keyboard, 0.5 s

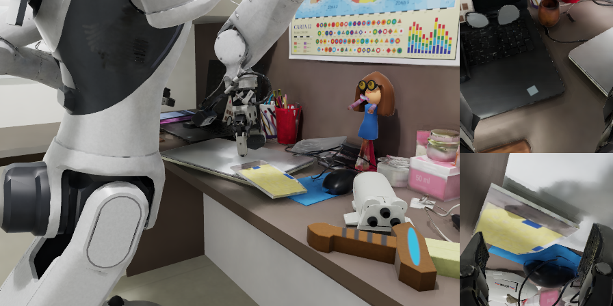R 46 263 953, 10 99 -12, 34 8 94, 90. L -185 196 1331, 93 28 25, 26 1 -97, 120. Camera 337, 0 27 96, 100 0 0

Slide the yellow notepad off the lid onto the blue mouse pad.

R> d8 s8 k2 q20 j3
